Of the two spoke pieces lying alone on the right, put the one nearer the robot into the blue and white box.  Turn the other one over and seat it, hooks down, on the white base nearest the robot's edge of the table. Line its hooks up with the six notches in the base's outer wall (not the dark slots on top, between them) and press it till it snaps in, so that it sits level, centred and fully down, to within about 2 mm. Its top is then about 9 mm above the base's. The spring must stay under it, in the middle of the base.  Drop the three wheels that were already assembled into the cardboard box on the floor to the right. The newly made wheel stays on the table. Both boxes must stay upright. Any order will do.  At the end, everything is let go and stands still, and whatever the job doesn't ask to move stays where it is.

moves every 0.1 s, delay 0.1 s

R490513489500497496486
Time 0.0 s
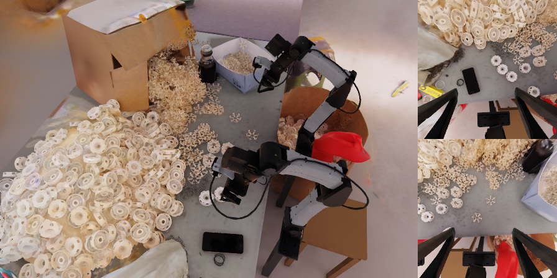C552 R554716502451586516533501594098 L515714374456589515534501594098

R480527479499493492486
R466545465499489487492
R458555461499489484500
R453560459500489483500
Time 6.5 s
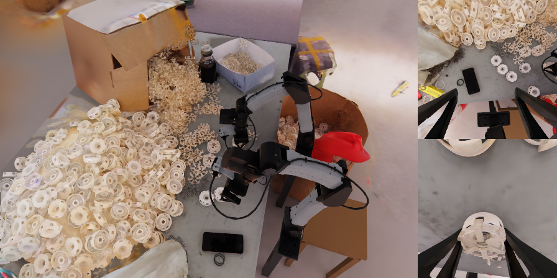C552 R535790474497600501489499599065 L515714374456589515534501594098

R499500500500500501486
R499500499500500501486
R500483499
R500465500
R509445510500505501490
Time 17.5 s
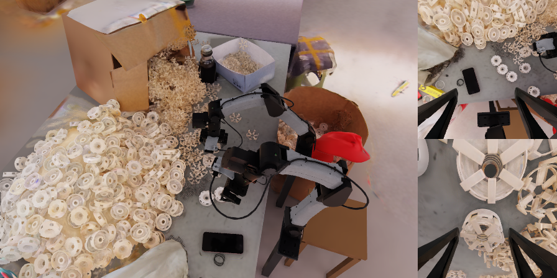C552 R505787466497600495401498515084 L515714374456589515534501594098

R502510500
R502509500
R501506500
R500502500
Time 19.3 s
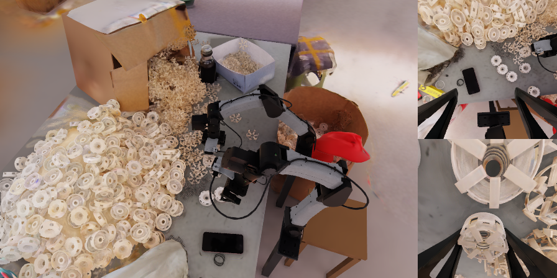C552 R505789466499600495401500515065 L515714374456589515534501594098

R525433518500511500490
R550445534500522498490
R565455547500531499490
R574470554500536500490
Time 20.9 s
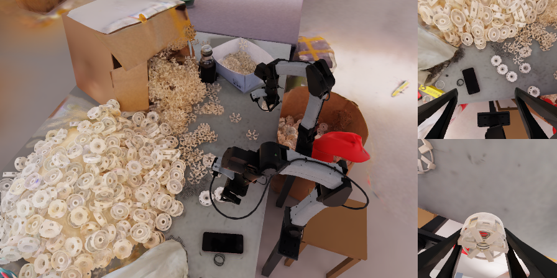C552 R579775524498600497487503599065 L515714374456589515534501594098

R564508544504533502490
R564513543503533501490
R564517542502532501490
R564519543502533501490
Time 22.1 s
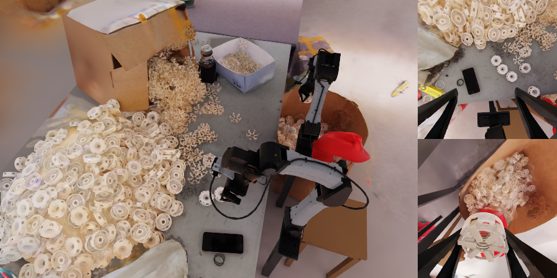C552 R641796561497600501578502563065 L515714374456589515534501594098

R507494510503507500490
R502493507503504500490
R502493507503503500490
R502493506502503500490
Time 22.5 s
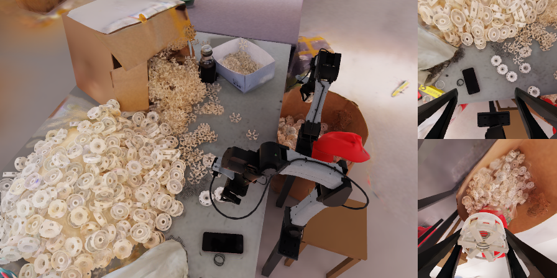C552 R643797563498600502581501559065 L515714374456589515534501594098

R502493506502503500490
R501494505502503500490
R501496501
R500498499
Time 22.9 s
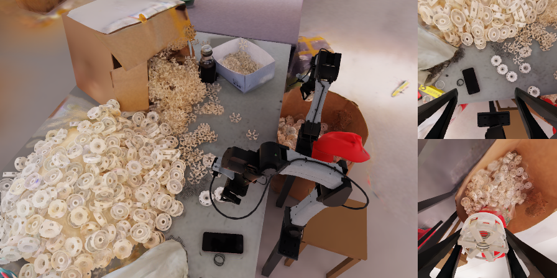C552 R643796565498600504582499557065 L515714374456589515534501594098

R500498499
R499498499
R499498499
R499498499
R499498500
R499498500
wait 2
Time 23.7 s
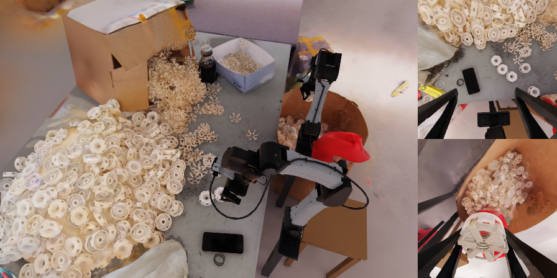C552 R643796564498600503583500556065 L515714374456589515534501594098

hold
R500498501501499500521
R500498501501499500521
R500498501500499500516
hold
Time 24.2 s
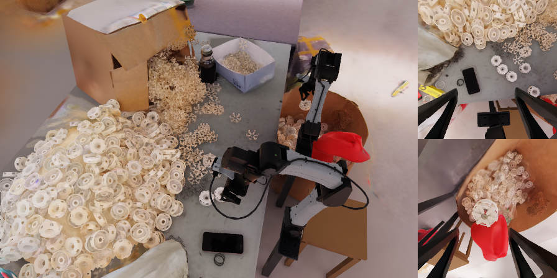C552 R643796564498600503583500556085 L515714374456589515534501594098

hold
hold
R484492492501497500500
R469485484501495500500
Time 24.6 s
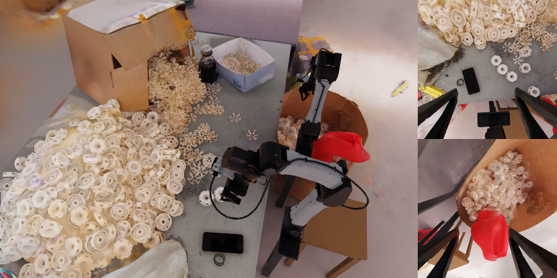C552 R643795564498600503583500556085 L515714374456589515534501594098

R447476471501491500500
R432472465500489501500
R426474457499489501500
R427477452497490502500
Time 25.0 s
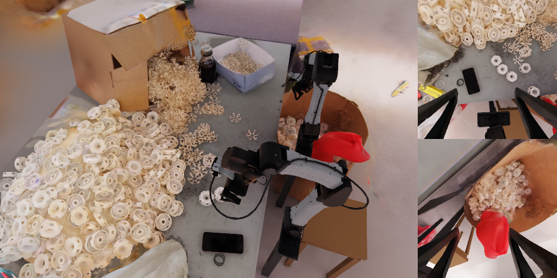C552 R624784556497600507574497568085 L515714374456589515534501594098

R430482448496492501500
R431484446496493501500
R433487444496493501493
R434488442496494501493
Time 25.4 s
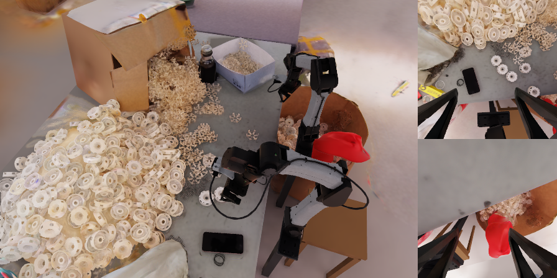C552 R599775541494600508562497579082 L515714374456589515534501594098

R436490441495494500500
R437492440495495499500
R439495439495496499500
R440496440496496499500
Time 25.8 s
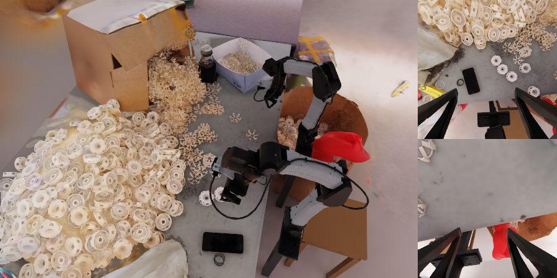C552 R575770521492600505548500588078 L515714374456589515534501594098

R440495442498497499500
R438494444499497500500
R437498444499497499500
R439503443499497498500
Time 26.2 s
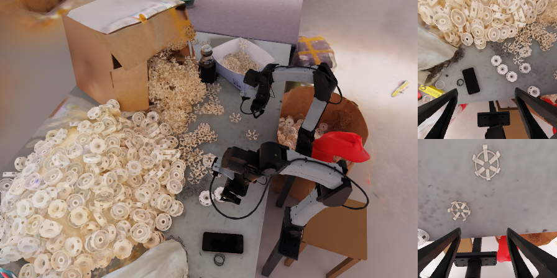C552 R556767503490599503537501593078 L515714374456589515534501594098

R440506443499497498500
R440506443500497498500
R438506444501496499500
R438506443501495498500
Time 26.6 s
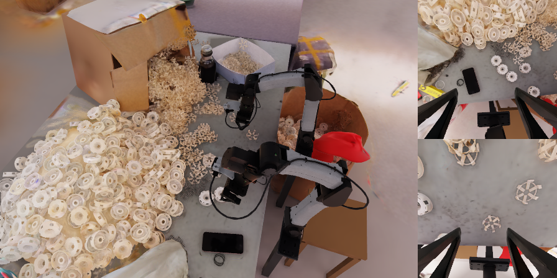C552 R535766482489599501526502597078 L515714374456589515534501594098

R439507443501494498500
R440508444502494498500
R443510445502494497500
R445511445502493496500
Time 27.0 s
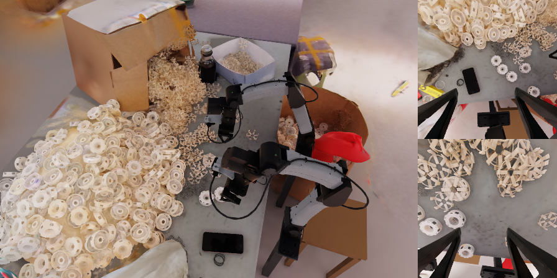C552 R510764459485599498513504599078 L515714374456589515534501594098

R458522456503495495500
R472534467503496494500
R493542486504499492500
R499543496504501493500
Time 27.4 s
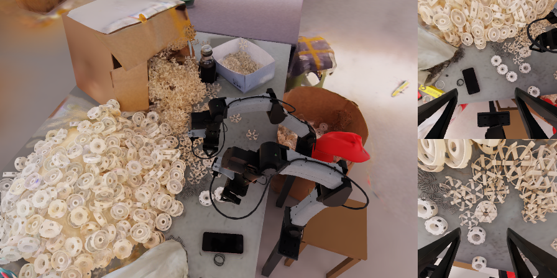C552 R497768444485599497505504600078 L515714374456589515534501594098

R501533502503502495500
R498525503503502497500
R495519503503502499500
R495518503
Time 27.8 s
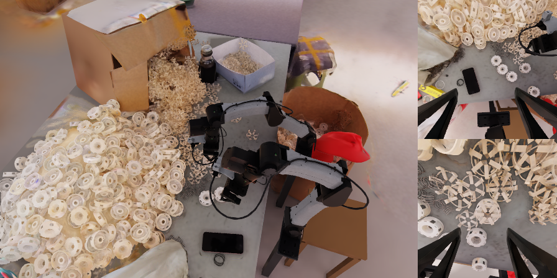C552 R499772444490599498505503600078 L515714374456589515534501594098

R495518503
R495518503
R496517502
R498514502
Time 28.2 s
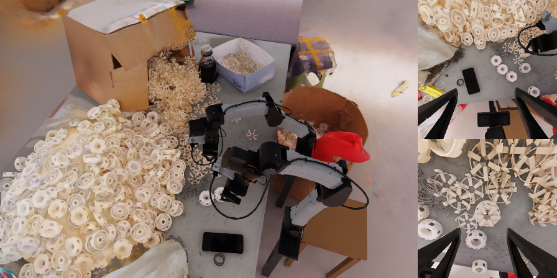C552 R498774444489599499506501600078 L515714374456589515534501594098

R499508502
R500502501
hold
hold
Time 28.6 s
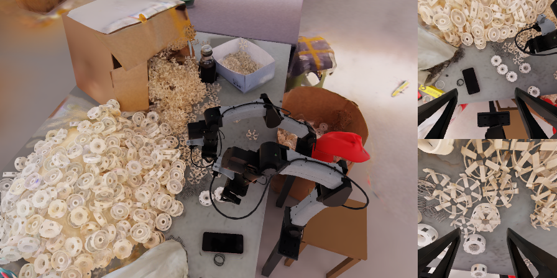C552 R497777445490600501507500600078 L515714374456589515534501594098

hold
R501510501500499496500
R502522503501499492500
R501529502501499493500
R504529502500499494500
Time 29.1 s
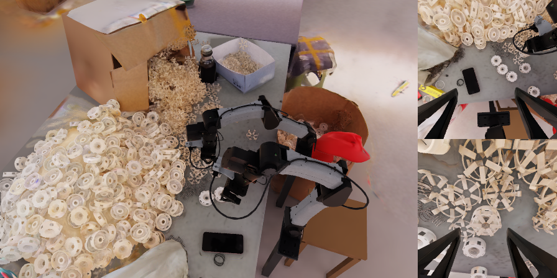C552 R497783445494600501507499600078 L515714374456589515534501594098

R505519502
R500512501
R496505501
R495501500499499503500
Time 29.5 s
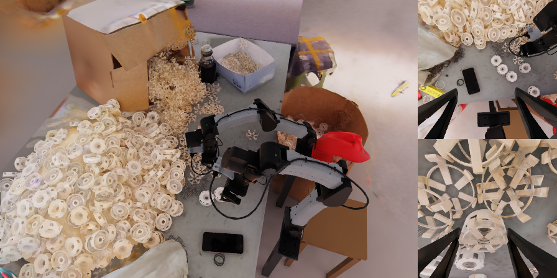C552 R499790445499600502507498600078 L515714374456589515534501594098

R496497500499499503471
R498497501499499502471
R498494501499499502485
R499493501499499501486
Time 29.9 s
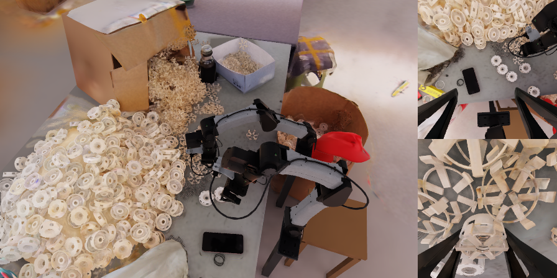C552 R499791445498600502507498600064 L515714374456589515534501594098

R499494501499499501486
R499494501499499501486
R499475501
R499458501
R509439512499504506490
R524434522498508507490
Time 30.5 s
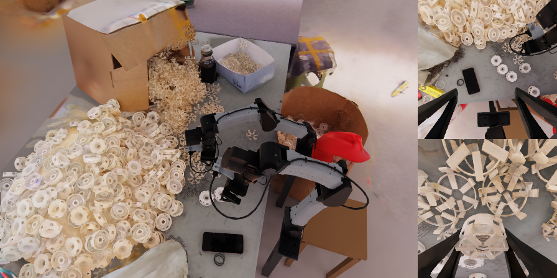C552 R497784445494600501507499600064 L515714374456589515534501594098

R550455540499514502490
R551465551498520505490
R551480556498524506490
R548490556499525506490
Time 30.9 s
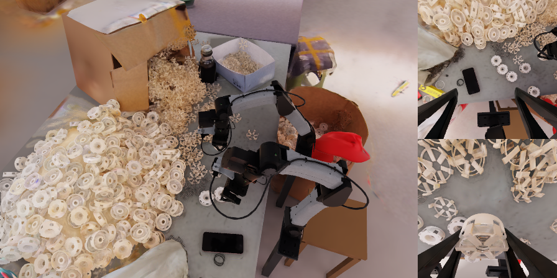C552 R514772460496600502520499598064 L515714374456589515534501594098

R546495554499524506490
R546494552499524506490
R547493554499523506490
R549492554499523505490
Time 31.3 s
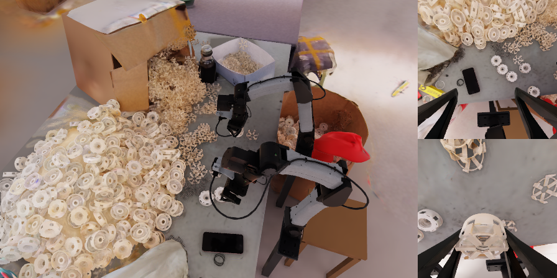C552 R536771482496600503548499587064 L515714374456589515534501594098

R550493554500523504490
R552495553500522503490
R554498553500520502490
R556499553499519502490
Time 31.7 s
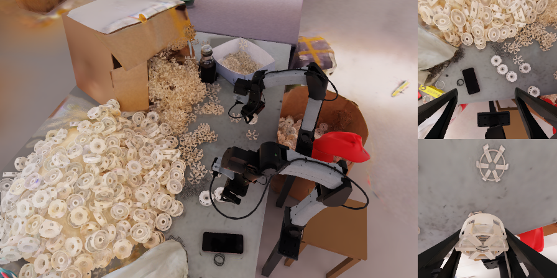C552 R553771500496600505569499572064 L515714374456589515534501594098

R557502551499518502490
R558503550499518502490
R558506548500517501490
R558508548500517501490
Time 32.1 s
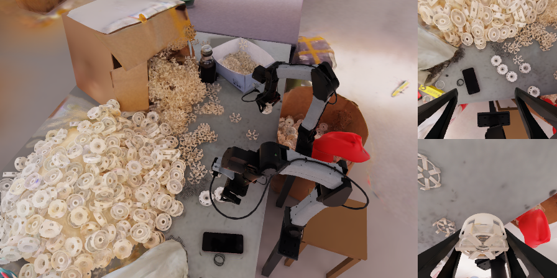C552 R577773521498600505588499547064 L515714374456589515534501594098

R559511547500516501490
R559514547500516501490
R560519546499516500490
R559520547500516501490
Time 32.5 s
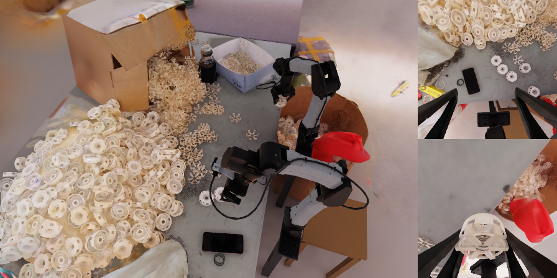C552 R600778536500600504597499523064 L515714374456589515534501594098

R560519550501517501490
R560519553503517501490
R561521552503517500490
R562523549503518500490
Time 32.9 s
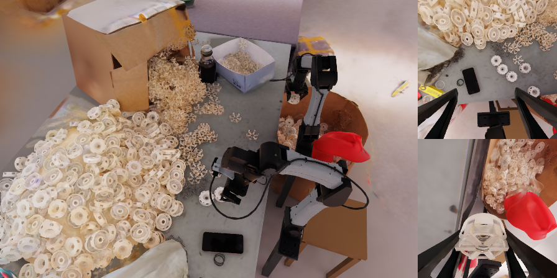C552 R622786550500600502600500499064 L515714374456589515534501594098

R558523544502517499490
R554522539502515499490
R539516530502511499490
R527511522502508500490
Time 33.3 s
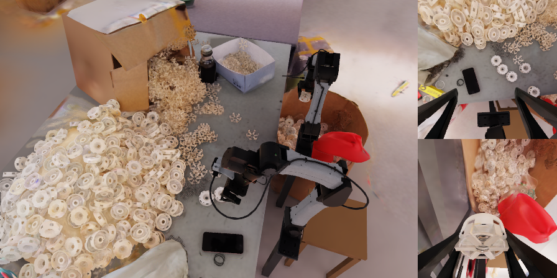C552 R639793560501600502598499482064 L515714374456589515534501594098

R513505514501504500490
R505501510
R500500507
R499500506
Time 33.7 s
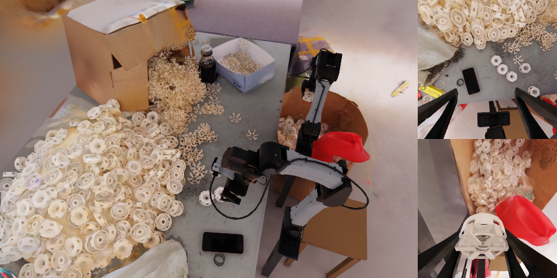C552 R644795564502600503597499477064 L515714374456589515534501594098

R499500506
R499500506
R499500503
hold
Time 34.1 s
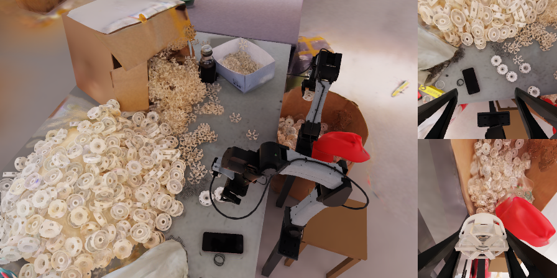C552 R645795565502600504597499477064 L515714374456589515534501594098

hold
hold
hold
R499500499500500500522
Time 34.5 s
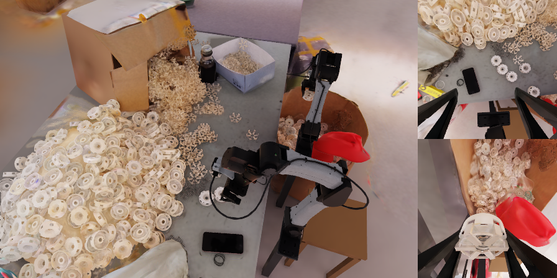C552 R645795565502600504597499476064 L515714374456589515534501594098

R499500500500500500522
R499500500500500500516
hold
hold
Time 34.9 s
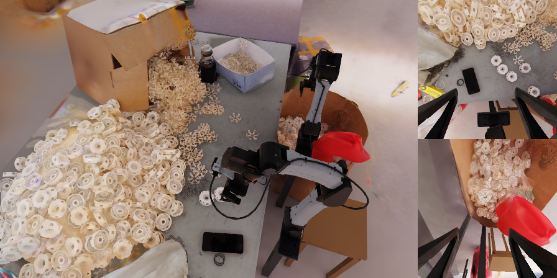C552 R645795565502600504597499476084 L515714374456589515534501594098

hold
R485494492500496500500
R471487485500492500500
R450477473500487500500
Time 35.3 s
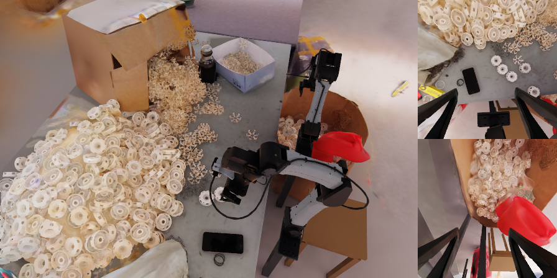C552 R641796563501600502598499479084 L515714374456589515534501594098

R439465469502485500500
R434459466503484500500
R433461464503485500500
R434468461501485500500
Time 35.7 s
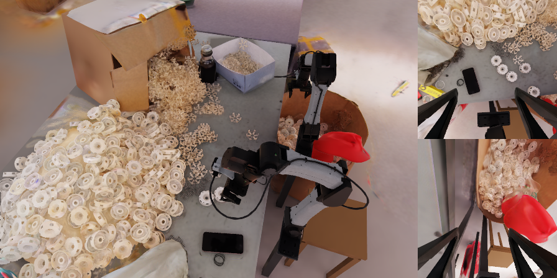C552 R619785554501600505600499499084 L515714374456589515534501594098

R434472459499485500500
R434475459498484500500
R433476459498484500500
R433479459499483499500
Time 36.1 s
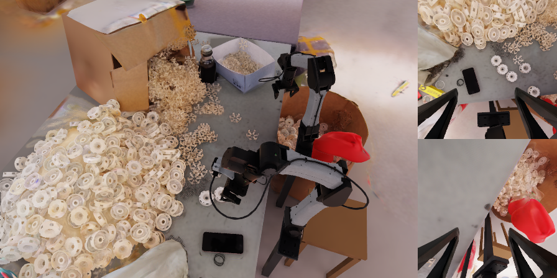C552 R597777544500600505598499519084 L515714374456589515534501594098

R433479462499483500500
R431480468501481500500
R429481472502480501500
R428490473500480500500
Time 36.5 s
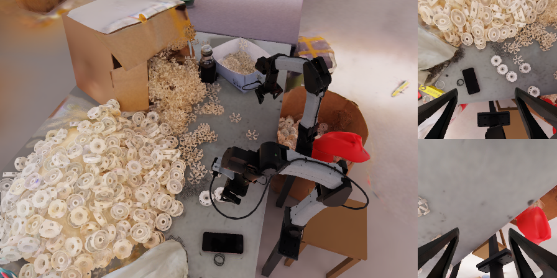C552 R572772532499600505590499543084 L515714374456589515534501594098

R429499473499481499500
R431502475499483499500
R432501476499484499500
R447509482500488500500
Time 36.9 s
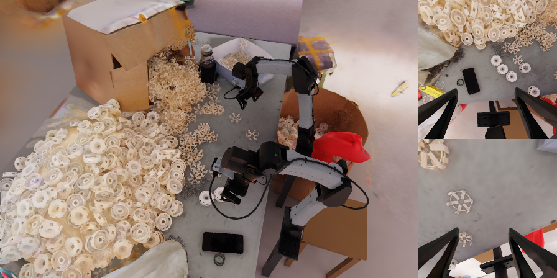C552 R543771521498600504575499566084 L515714374456589515534501594098

R461519487500491500500
R484526493499496499500
R491525501
R494515505
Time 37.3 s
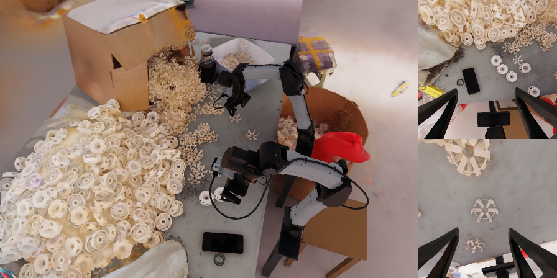C552 R534777516500600503569498572084 L515714374456589515534501594098

R497509503
R498506503
R500506502
R501506501
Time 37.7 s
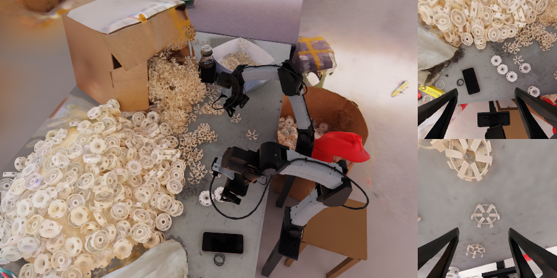C552 R533778517498600504569499572084 L515714374456589515534501594098

R501506501
R501504501
R500502501
hold
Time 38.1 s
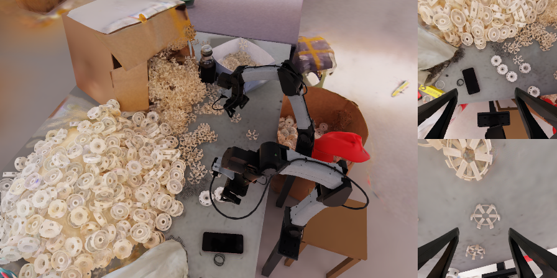C552 R533779517498600504569499572084 L515714374456589515534501594098

hold
hold
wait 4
R500511501500501500500
R500521501
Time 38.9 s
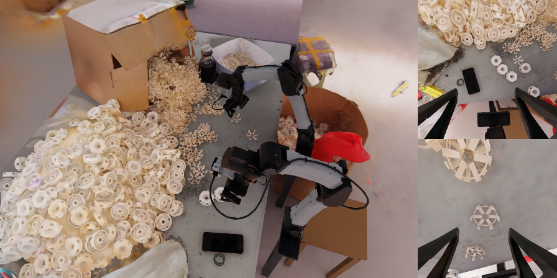C552 R533780517498600504570499572084 L515714374456589515534501594098

R499527501
R497527502
R495519503
R494513503502501503500
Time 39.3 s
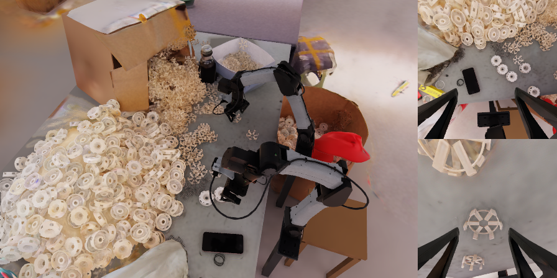C552 R534789517500600502570498571084 L515714374456589515534501594098

R494507503502501503500
R495505503
R496503502501500501465
R497502501500500501465
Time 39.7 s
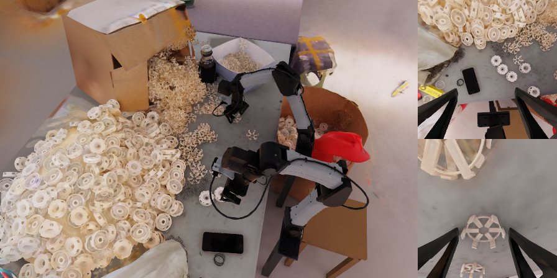C552 R534791517499600503571499571077 L515714374456589515534501594098

R499502501500500500481
R499502500500500500488
R499502500500500500488
R499502500500500500488
R498485498500501502490
R496468496499501504490
R487459481495506516490
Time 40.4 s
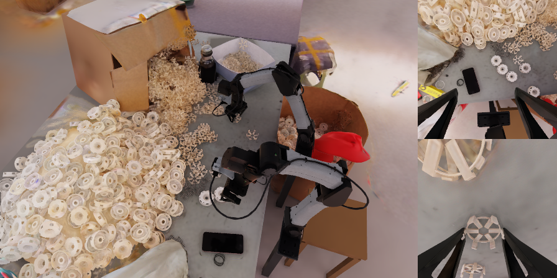C552 R534791517499600503571499570063 L515714374456589515534501594098

R478451467492511529490
R473450454487513539490 L494505515508502504492
R466454448483513544490 L488510529517504508492
R461457444478509545490 L485515551529509513500
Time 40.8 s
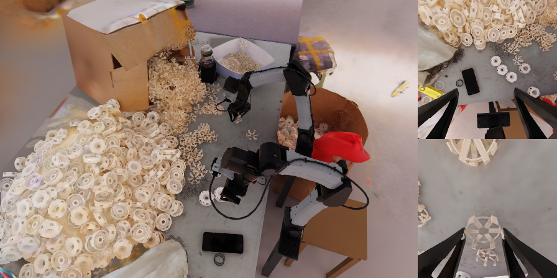C552 R532781505474596494577525559063 L514717376456588519535497594091

R460456441475506546490 L483512567539513518500
R465448438472501545490 L486506577545518520500
R469440436470498546490 L489498580548521521500
R478432433468491544490 L499492580548525520500
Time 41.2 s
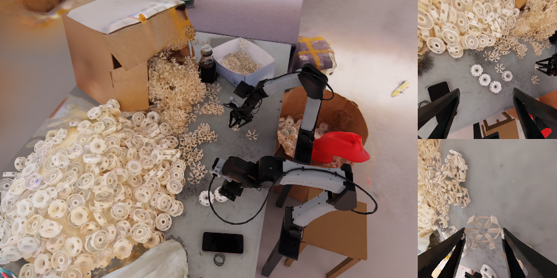C552 R526775486442577473566563541063 L513729393453570553547468583091

R486429430467486543490 L509488578547529519500
R498426428468479540490 L524485572544534517500
R509425426469474538490 L534483566542538517500
R522426427471468534490 L547483557539542515500
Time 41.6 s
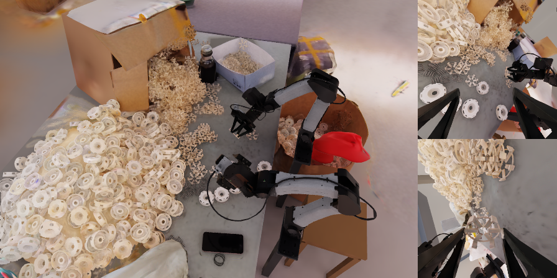C552 R526762463429543444540590519063 L520736413468538587568445549091

R533428427474463532490 L557487549535545514500
R540434435480462528490 L562490537529544513500
R545441442486463525490 L564491527525543514500
R539453458492470521490 L553488515519534514500
